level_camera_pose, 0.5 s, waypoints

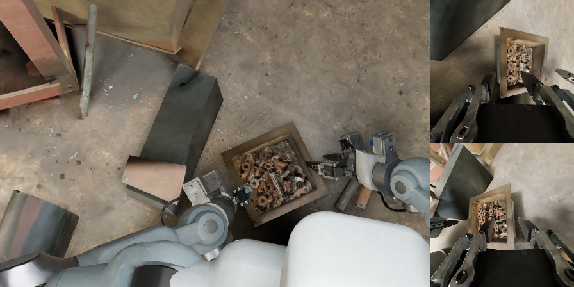R 242 1551 326, -54 78 30, 82 43 38, 55. L 57 1545 250, 27 88 39, 82 -42 38, 54. Camera 1686, 0 97 23, 100 0 0
R561888332446578530582543538055 L514886313527588539582458538054

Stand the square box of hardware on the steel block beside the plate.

R553902335446578530582543538054 L517902317527588539582458538053
